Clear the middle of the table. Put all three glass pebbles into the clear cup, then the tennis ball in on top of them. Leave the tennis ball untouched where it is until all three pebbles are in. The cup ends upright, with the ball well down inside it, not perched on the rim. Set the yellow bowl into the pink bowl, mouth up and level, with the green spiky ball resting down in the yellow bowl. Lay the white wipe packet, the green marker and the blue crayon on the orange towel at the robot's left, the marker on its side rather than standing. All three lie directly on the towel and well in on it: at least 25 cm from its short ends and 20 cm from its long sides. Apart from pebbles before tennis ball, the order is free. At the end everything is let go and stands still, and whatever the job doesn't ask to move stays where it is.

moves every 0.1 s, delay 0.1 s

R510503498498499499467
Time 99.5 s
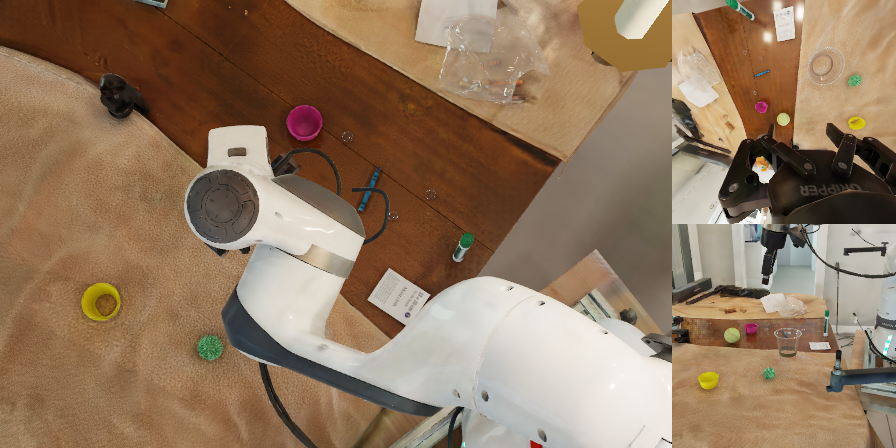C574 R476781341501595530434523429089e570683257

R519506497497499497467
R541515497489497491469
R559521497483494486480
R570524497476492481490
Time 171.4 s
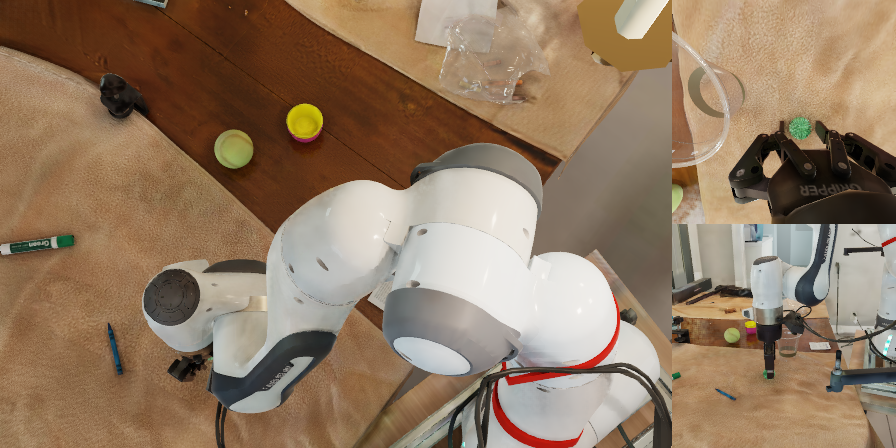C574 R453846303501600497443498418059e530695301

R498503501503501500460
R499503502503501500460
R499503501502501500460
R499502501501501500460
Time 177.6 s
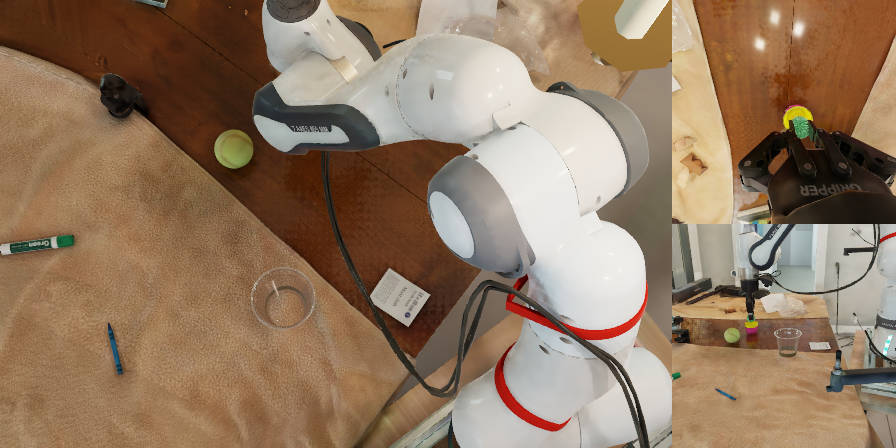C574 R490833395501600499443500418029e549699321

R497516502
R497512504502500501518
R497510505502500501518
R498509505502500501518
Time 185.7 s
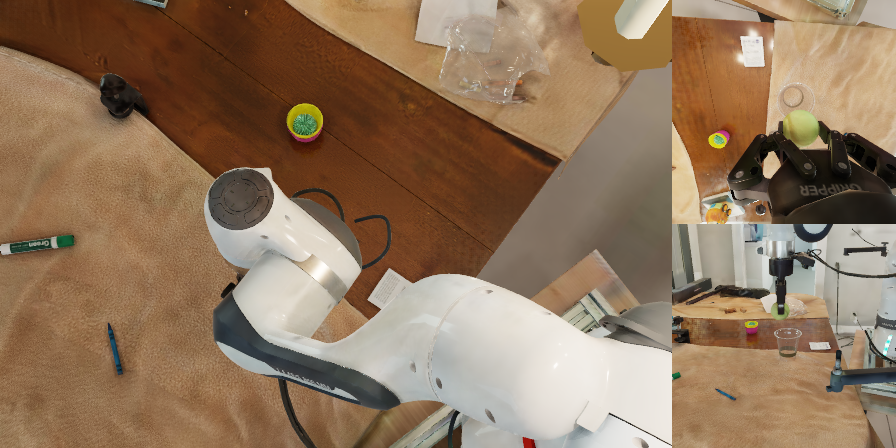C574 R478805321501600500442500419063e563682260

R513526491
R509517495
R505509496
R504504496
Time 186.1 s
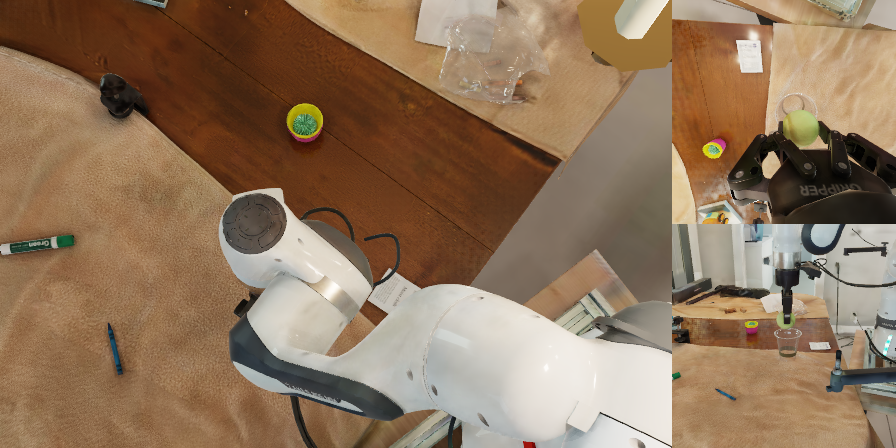C574 R481812318501600500442501419063e562682261

R504503496
R504503496
R505503498
R505502500
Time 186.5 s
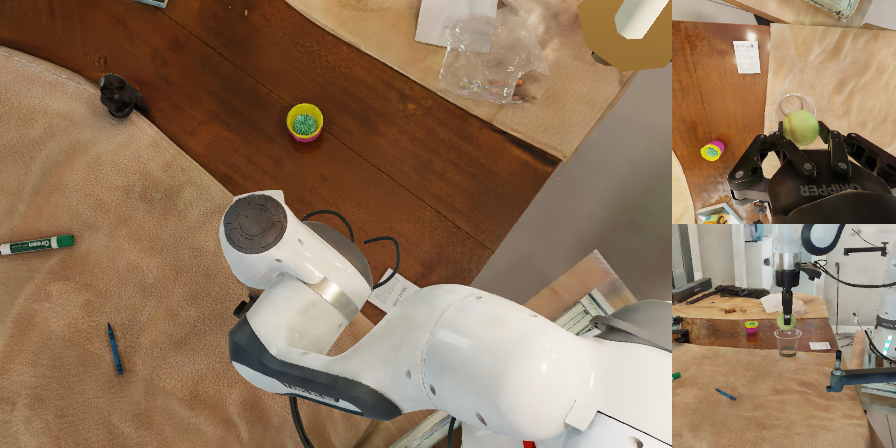C574 R481813317501600499441500420063e562682261

R504500501
R503499501
R502497501
R501497501
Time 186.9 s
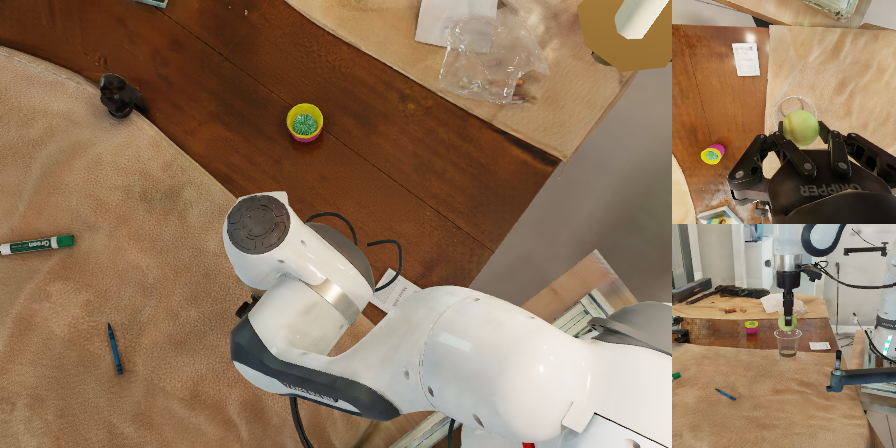C574 R481813317501600499440500420063e561682260

R501498501
hold
hold
hold
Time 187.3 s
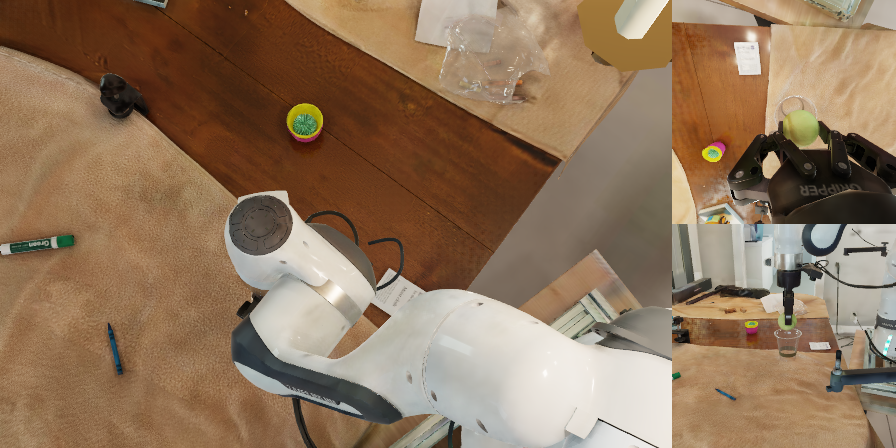C574 R482813318500600500441500420063e562682259

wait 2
R499506499
R498511499
R498522499
R497531499
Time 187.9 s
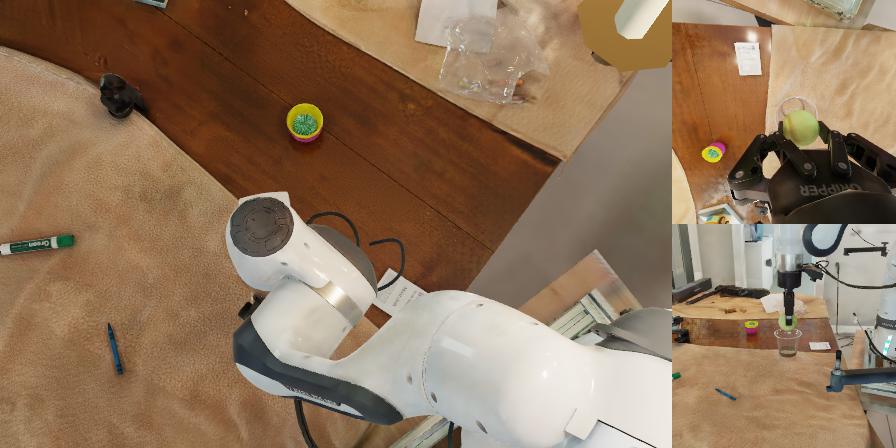C574 R482813317500600500441500419062e562682260

R498531499
R499528500
R498519501
R497512502
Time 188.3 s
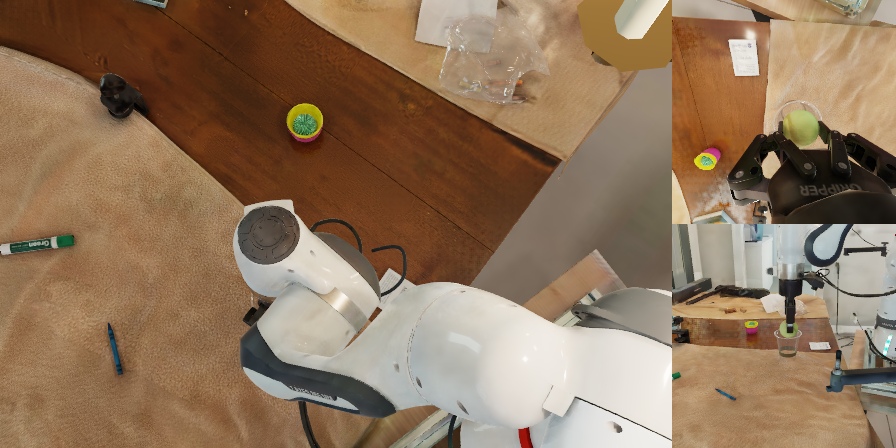C574 R483820317500600500441499419062e559682263

R497507502501500499514
R497504502501500499510
R497504502501500499510
R497504502
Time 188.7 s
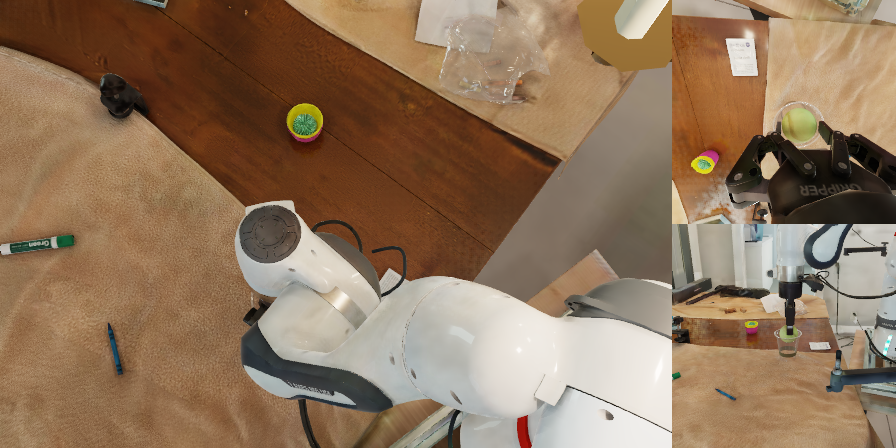C574 R483821317500600499441499419073e557682265

R497504501
R497504500
R497502500
R497501500
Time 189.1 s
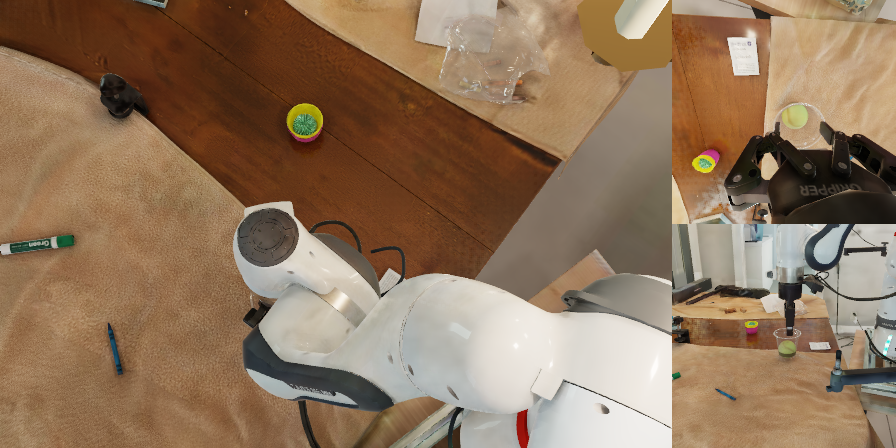C574 R483823317500600500441500419072e557682266

R497499500
R498499501
hold
R506491499
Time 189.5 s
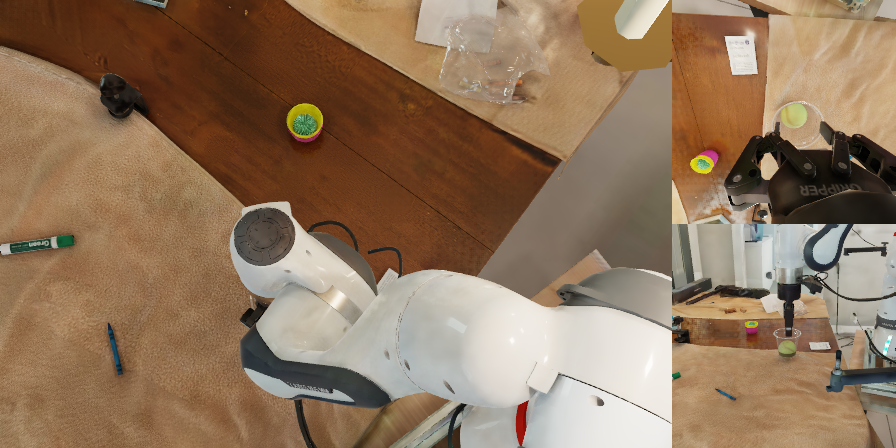C574 R482823317500600500441500420072e556682267

R513484498
R531473499
R547463499499499499500
R564463501498499498510
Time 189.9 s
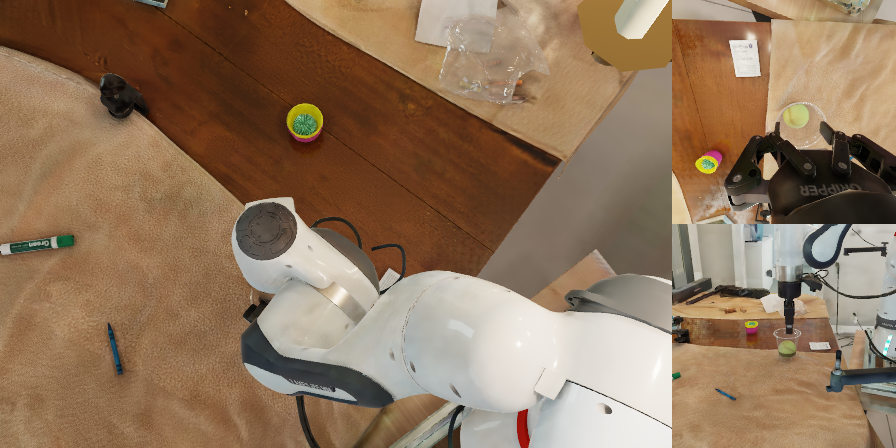C574 R485820318502600499440500420072e559682264

R576468501497498497510
R577484504496498497508
R574499506495498497500
R564525507495497496500
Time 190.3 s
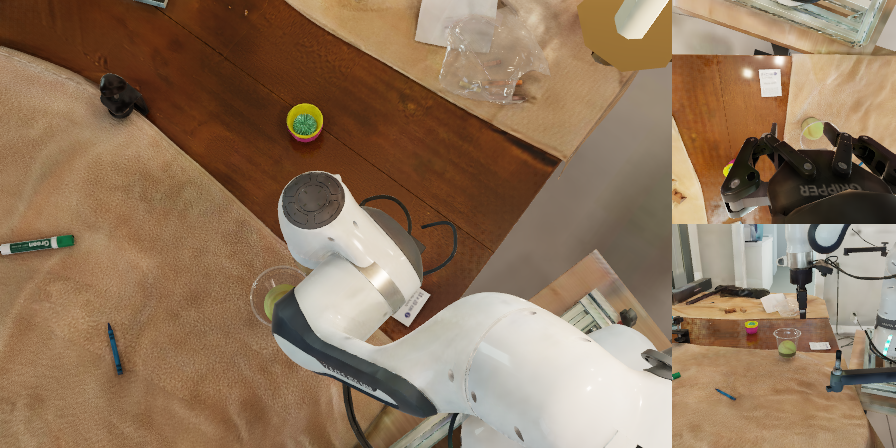C574 R506813322507600495439501421082e568683253

R556546508494497494500
R541565506494497494500
R529579504494497495500
R518581499494497497500
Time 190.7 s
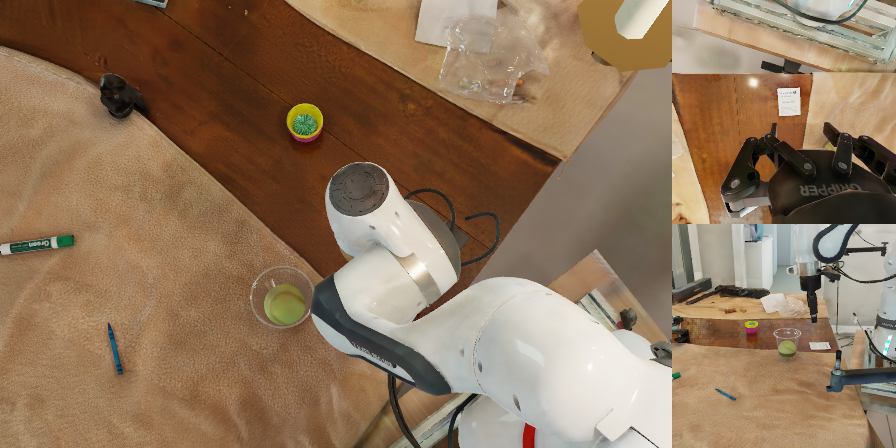C574 R521826326514599494440503420082e564683261

R511579495494498498500
R506562492494499500500
R503546491495500501500
R499526494497501501500
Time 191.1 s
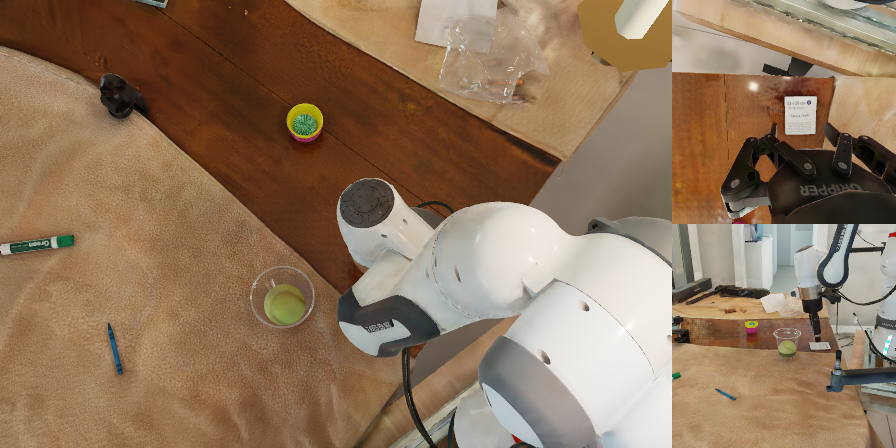C574 R525846325516598490442501419082e555683284

R498512498
R499504501
hold
R502499502
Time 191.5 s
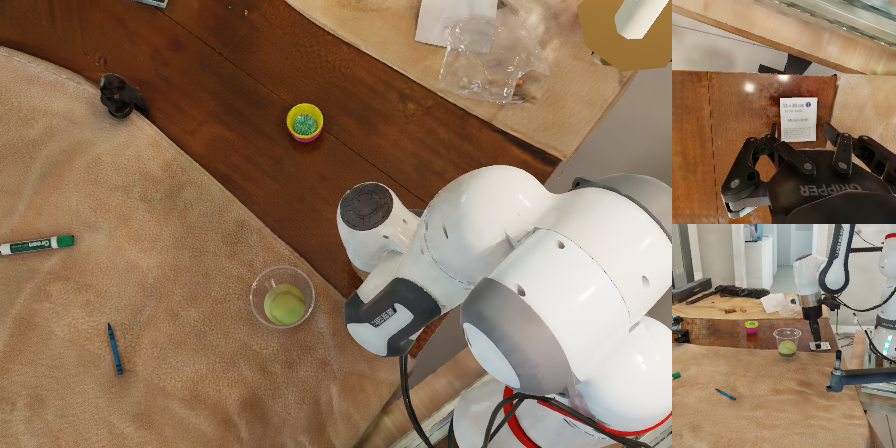C574 R524849324515598488441500419082e553684293

R503499501
R503499500
R502499499
R502499499
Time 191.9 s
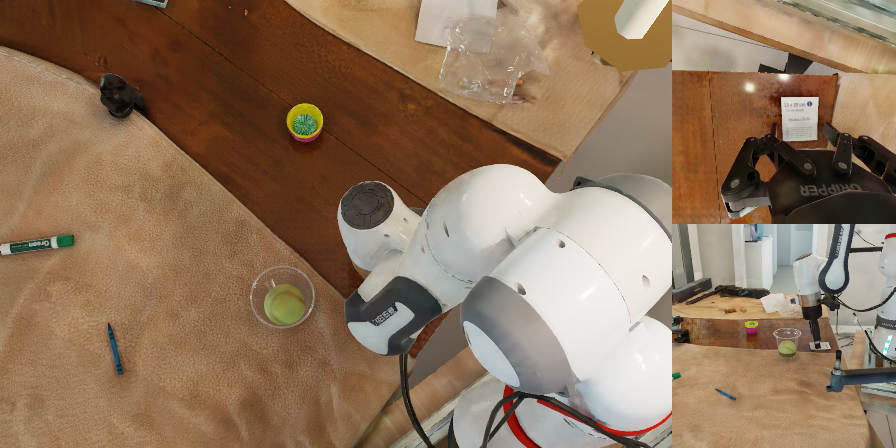C574 R524849325515598488441500420082e553684293

R501499499
R501499499
R501499499
R501499499
R501502498500498500500
R501505498500497500500
R501504498
R500504498
